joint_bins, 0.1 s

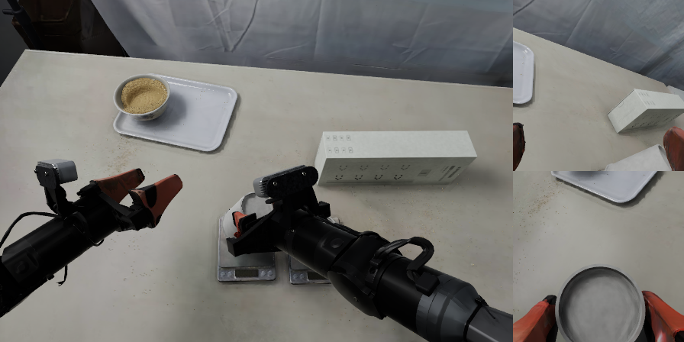R joints 50 93 -47 1 -2 22, 275 32 144, 51 58 -64, 56 -78 -27, 59. L joints 3 68 -13 57 -48 -70, 285 188 198, 80 -54 -25, -34 -77 55, 94. Camera 61 7 642, 50 6 -86, 12 -99 0

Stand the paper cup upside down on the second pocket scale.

130 130 123 123 136 121 147 135 125 128 137 128 133 241
